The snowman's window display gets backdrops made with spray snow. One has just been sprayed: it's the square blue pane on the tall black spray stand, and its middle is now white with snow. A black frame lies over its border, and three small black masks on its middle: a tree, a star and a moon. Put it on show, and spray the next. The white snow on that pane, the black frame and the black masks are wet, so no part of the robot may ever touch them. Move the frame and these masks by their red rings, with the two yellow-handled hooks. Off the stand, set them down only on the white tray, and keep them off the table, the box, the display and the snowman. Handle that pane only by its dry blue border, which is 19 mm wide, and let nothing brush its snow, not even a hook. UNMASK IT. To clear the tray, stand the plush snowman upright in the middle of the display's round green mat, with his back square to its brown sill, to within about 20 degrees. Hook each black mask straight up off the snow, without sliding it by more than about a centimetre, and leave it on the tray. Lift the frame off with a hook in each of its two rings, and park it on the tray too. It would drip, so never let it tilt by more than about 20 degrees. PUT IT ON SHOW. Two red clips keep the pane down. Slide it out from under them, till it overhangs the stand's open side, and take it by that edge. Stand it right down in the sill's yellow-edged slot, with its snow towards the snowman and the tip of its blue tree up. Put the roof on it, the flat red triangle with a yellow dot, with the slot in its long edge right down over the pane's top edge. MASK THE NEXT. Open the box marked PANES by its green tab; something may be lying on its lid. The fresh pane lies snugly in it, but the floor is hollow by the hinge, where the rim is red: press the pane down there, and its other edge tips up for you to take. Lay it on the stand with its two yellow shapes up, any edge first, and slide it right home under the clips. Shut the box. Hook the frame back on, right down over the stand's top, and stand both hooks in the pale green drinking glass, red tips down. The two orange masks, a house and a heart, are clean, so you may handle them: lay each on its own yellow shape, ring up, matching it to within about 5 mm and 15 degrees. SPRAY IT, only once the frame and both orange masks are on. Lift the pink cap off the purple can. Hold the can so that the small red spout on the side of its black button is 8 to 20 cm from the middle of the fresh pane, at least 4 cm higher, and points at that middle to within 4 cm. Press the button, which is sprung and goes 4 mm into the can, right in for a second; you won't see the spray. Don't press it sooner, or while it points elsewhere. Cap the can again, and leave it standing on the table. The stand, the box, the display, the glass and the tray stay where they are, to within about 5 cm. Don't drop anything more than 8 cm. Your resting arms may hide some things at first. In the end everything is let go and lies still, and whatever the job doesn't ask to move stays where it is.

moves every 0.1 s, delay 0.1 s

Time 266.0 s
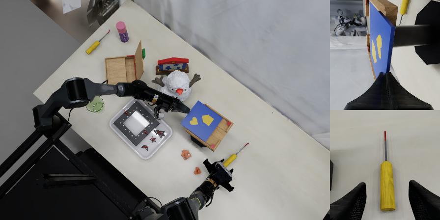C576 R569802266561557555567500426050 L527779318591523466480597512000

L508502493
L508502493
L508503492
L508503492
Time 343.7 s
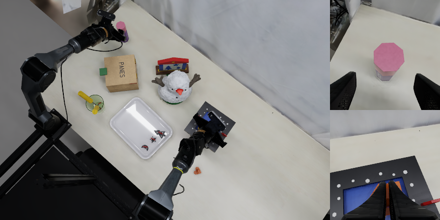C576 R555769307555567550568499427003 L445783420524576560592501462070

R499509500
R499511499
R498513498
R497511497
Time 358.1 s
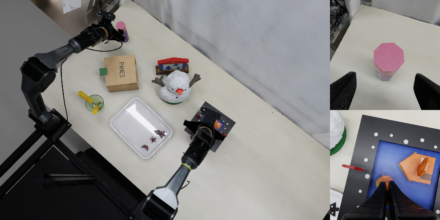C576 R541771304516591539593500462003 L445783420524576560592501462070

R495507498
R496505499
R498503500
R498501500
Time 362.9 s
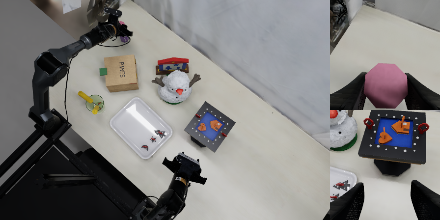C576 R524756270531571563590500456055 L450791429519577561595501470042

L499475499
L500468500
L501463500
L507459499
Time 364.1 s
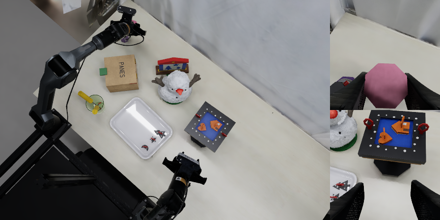C576 R524756270531571563590500456055 L468786425516578560596503471042

L521512497
L524513498501500499500
L530518498
L523512497
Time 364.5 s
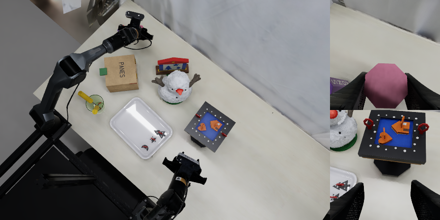C576 R524756270531571563590500456055 L475794425515579560596503472042

L523512497501501498500
L525513498502501497500
L528514498503502496500
L525510497503502497500
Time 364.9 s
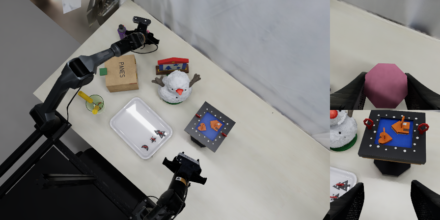C576 R524756270531571563590500456055 L480802424515579560596503471042

L518508498502502497500
L511506501502501497500
L508504502502501497500
L506503502502500498500
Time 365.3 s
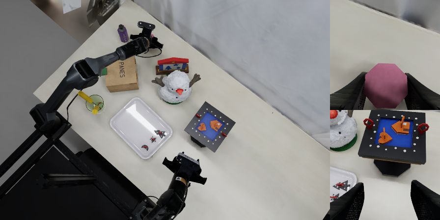C576 R524756270531571563590500456055 L485809423517578560595502470042

L505503501
L504501500
L505499500
L506498500
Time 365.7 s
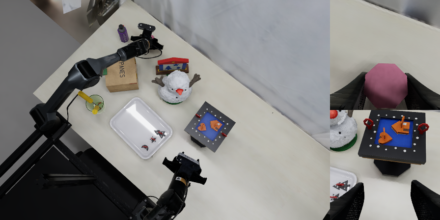C576 R524756270531571563590500456055 L485812423517578560596502471042

L505499499
L505501499
L504501499
L503500498
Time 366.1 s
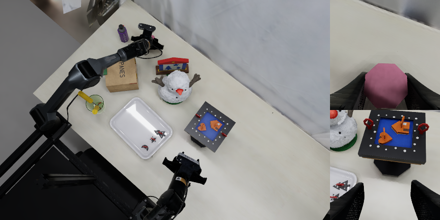C576 R524756270531571563590500456055 L485813424518577561596501471042

L503500497
L503500497
L502500497
L502500497
L502500497
L502500497
L501500498
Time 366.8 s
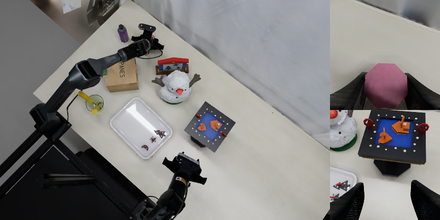C576 R524756270531571563590500456055 L486813424518577561595501470042

hold
hold
hold
L500500499500501500529
L500500499500500500529
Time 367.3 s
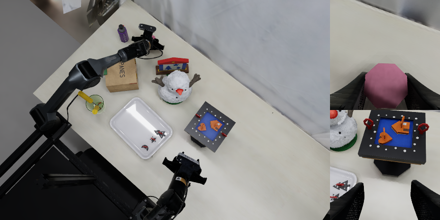C576 R524756270531571563590500456055 L486813423518577561595501470048

L500499501500500500516
L501496503
L500496503
L500496503
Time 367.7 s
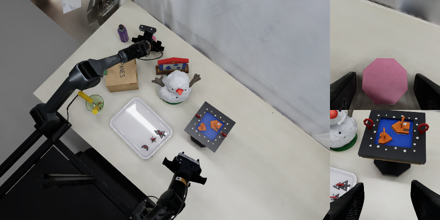C576 R524756270531571563590500456055 L486814422518577561595502470070

L500496503
L495486490
L490477476
L487463479502501497500
L491451488505502493500
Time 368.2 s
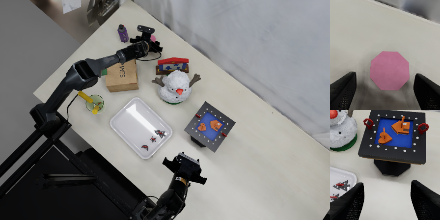C576 R524756270531571563590500456055 L483810419517578560596502471070

L489441501508505489500
L485435508509507488500
L475438502510512489500
L466442493511516492500
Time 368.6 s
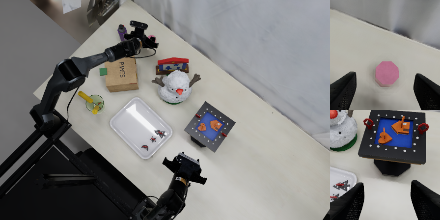C576 R524756270531571563590500456055 L479788418532569565593491464070

L463458485511517496500
L464471483511517498500
L465480483510516499500
L463488490510515500500
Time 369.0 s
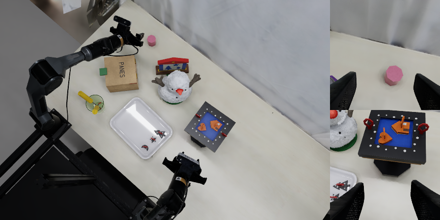C576 R524756270531571563590500456055 L468776414545561565586491449070

L460493497511513500500
L458496501511512500500
L471497501508508500500
L473502503507507500500
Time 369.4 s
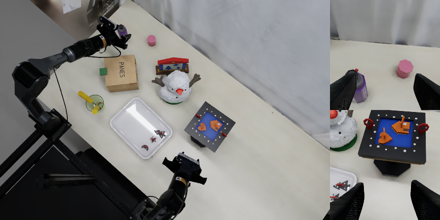C576 R524756270531571563590500456055 L453774414554553565578497438070

L471507506507507500500
L464511509508508501500
L472509507506506501500
L476515507505508500500
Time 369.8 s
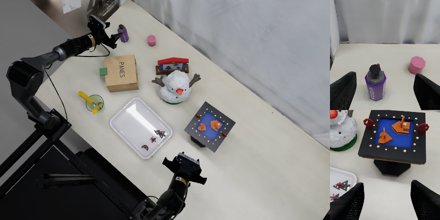C576 R524756270531571563590500456055 L444775416557549566575501434070

L477524507504509500500
L473532509503510500500
L480526505502508500500
L490528503501511497500
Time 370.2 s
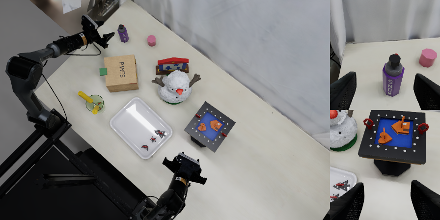C576 R524756270531571563590500456055 L435781421563545563569505428070

L498531502501513496500
L501531503501514495500
L501521503502511496500
L506514501502509495500
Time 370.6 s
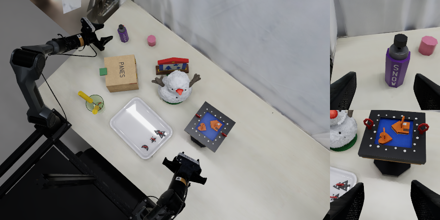C576 R524756270531571563590500456055 L433792422572542554559502419070

L510510499502509495500
L512509498502508496500
L510508498502507496500
L509507498501506497500
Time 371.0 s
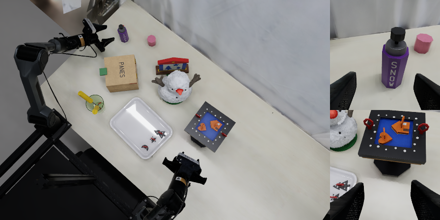C576 R524756270531571563590500456055 L436796423578538549553501415070

L508506498501506497500
L507506498501506497500
L507506498501505497500
L506505498500504497500
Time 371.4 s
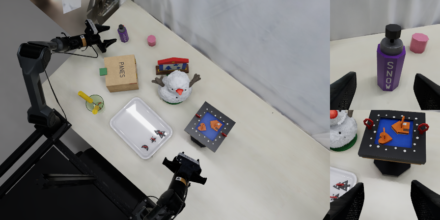C576 R524756270531571563590500456055 L438798422582536545548500413070

L504502498500503498500
L503500498
L502500498
L501500498
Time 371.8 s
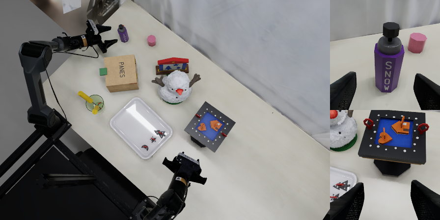C576 R524756270531571563590500456055 L439799423583535544547500412070

L501500498
L501500498
L501500498
hold
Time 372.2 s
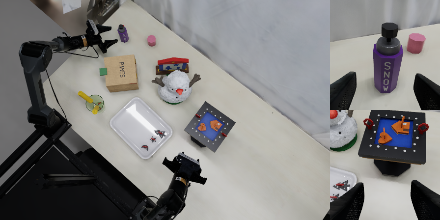C576 R524756270531571563590500456055 L439799422583535543546500411070

hold
hold
hold
L510506503500501500500
L518510506
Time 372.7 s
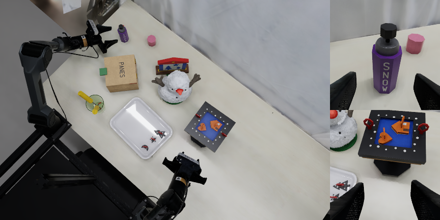C576 R524756270531571563590500456055 L440799422583534543546500411070

L519510506
L519509506500501500500
L516507508
L514506508
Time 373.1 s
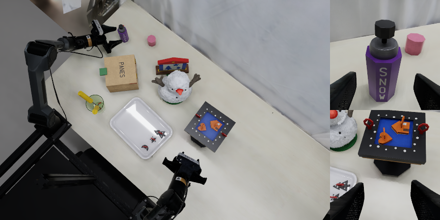C576 R524756270531571563590500456055 L445802424585533541544500410070

L511505507
L509504506
L508503506
L509503506
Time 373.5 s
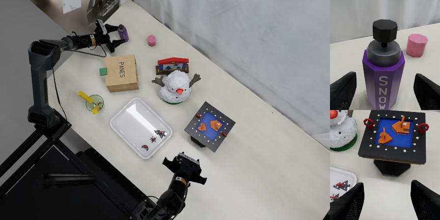C576 R524756270531571563590500456055 L449803425585533541543500410070

L509502506
L509502506
L506502504
L503501503499499501491
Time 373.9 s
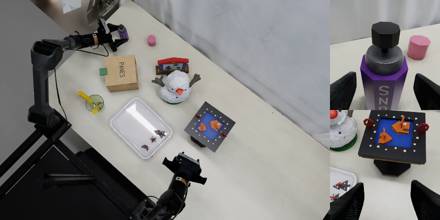C576 R524756270531571563590500456055 L451804427585533541543500410070

L502501503499499501491
L501501502499499500482
L501501501500499501482
L501502500500499501482
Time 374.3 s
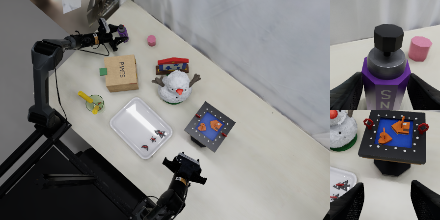C576 R524756270531571563590500456055 L452804427585533541544500410050

L501501500500499501484
L501501500500500500489
L500501500500500500491
L500501500500500501491
